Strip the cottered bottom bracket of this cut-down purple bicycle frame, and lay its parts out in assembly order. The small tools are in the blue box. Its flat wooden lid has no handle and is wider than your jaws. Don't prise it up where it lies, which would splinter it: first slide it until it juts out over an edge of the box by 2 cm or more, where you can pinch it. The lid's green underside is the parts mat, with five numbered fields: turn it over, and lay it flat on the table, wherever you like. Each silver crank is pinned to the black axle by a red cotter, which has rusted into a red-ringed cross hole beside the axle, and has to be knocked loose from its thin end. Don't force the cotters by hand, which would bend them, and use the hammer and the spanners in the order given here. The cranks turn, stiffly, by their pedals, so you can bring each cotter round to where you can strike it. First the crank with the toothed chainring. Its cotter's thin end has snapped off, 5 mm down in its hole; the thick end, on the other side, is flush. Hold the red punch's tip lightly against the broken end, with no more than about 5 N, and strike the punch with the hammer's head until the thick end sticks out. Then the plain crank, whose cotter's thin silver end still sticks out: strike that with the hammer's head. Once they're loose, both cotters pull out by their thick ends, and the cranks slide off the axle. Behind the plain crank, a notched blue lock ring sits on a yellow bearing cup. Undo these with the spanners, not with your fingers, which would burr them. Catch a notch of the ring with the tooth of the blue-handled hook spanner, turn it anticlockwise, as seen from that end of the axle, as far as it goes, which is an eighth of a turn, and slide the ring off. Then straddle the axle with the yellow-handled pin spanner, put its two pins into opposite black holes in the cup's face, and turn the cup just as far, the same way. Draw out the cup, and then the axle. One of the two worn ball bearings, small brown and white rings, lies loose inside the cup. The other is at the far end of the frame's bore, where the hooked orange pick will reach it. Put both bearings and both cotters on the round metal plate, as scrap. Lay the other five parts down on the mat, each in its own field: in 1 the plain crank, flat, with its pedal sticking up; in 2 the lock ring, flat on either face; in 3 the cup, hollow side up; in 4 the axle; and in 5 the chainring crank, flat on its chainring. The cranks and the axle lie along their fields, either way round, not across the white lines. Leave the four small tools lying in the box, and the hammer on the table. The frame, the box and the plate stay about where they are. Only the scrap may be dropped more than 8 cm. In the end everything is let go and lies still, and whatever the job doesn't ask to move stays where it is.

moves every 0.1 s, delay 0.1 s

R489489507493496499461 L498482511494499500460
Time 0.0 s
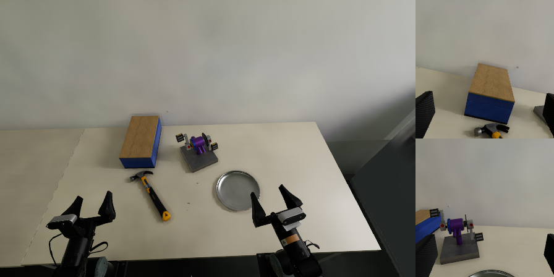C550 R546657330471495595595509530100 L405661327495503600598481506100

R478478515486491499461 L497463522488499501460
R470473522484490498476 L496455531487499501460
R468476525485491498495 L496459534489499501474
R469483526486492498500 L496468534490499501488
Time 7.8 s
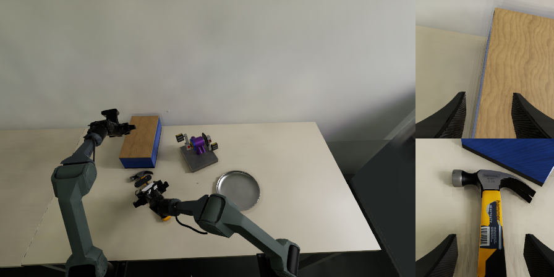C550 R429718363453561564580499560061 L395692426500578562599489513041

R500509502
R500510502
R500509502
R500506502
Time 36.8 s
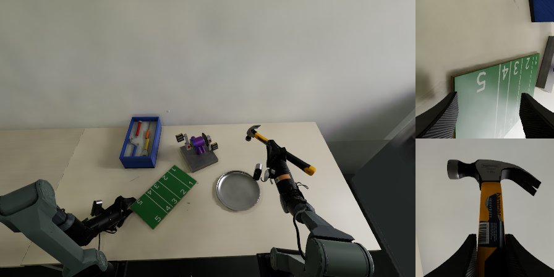C550 R557653376488500599501400500026 L419714340543560568536420548056

L504503495499503500500
L504503495499503500500
L504502495
L503502496
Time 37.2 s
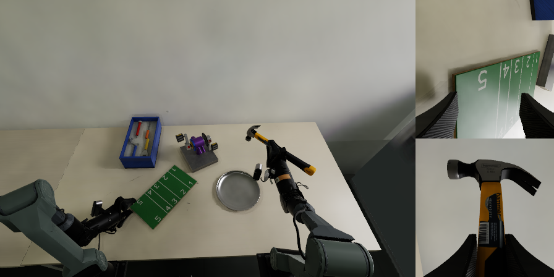C550 R557653376488500599501400500026 L419714339544559567536420547056

L502502497
L500501498
hold
hold
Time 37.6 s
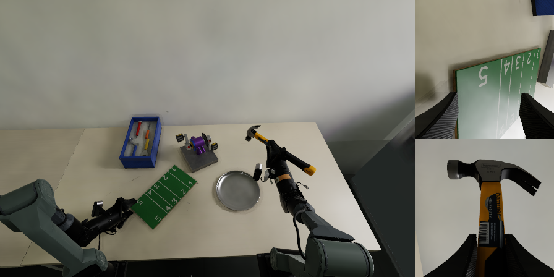C550 R557653376488500599501400500026 L420714339545560566537420547056

hold
hold
L499494500
L499486501
L499480501500500501500
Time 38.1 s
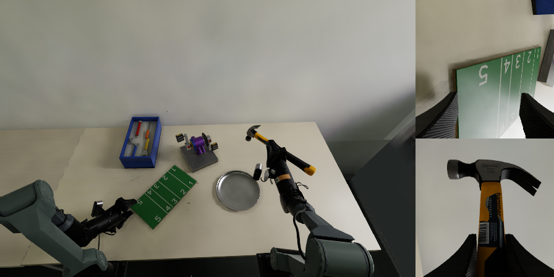C550 R557653376488500599501400500026 L420712338545560566537420547056

L500478501
L509480512502497499500
L518481523504493497500
L522480533506490496500
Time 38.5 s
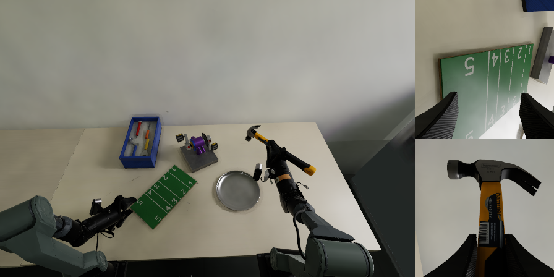C550 R557653376488500599501400500026 L423707339545560566536420548056

L513483529505490497500
L513482531505489496500
L518481534506489496500
L523478538507488495500
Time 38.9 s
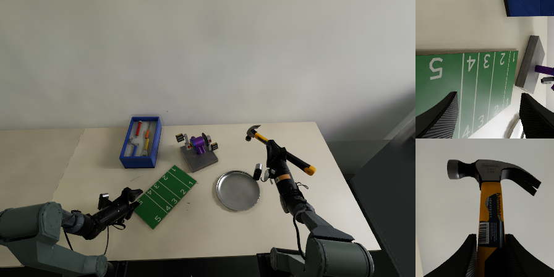C550 R557653376488500599501400500026 L429704347540557572528418549056

L515481530506490496500
L516482529505490496500
L520482530505490496500
L525480535505489495500
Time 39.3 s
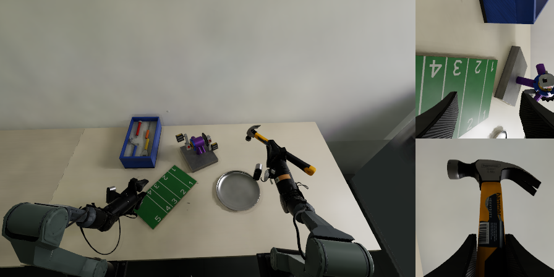C550 R557653376488500599501400500026 L434699355535552578521414547056

L518485527504491496500
L519485526504491496500
L522484528504490496500
L526481533504489495500
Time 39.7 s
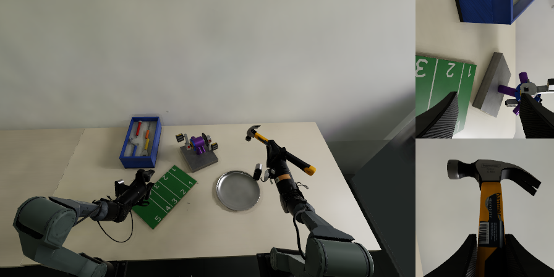C550 R557653376488500599501400500026 L441694366527546584512411545056

L519485525503491496500
L520485525503491496500
L523485527504491496500
L528481531505490495500
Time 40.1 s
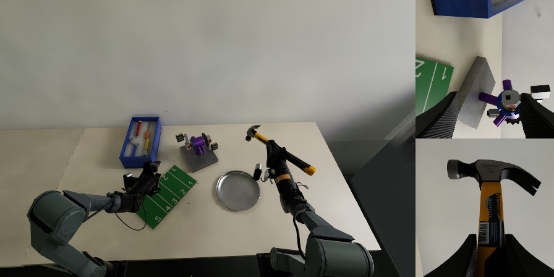C550 R557653376488500599501400500026 L448690375520542588504410543056

L521485523504492496500
L521484523504491496500
L523481527504490496500
L526478530505490495500
